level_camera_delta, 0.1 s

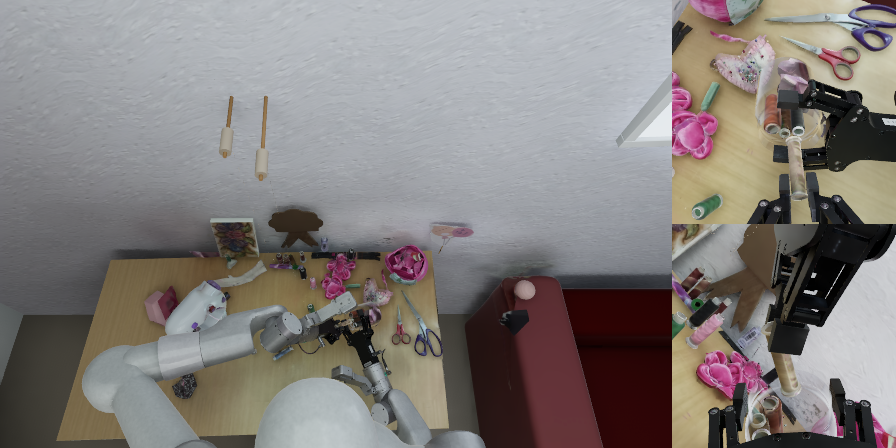R 39 1195 338, -37 -8 93, 60 -78 18, 66. L -6 1154 309, 50 82 29, 50 0 -87, 13. Camera 1314, -1 88 48, 100 1 0

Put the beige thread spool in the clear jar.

R500500500500500500479 L499497505501500500487
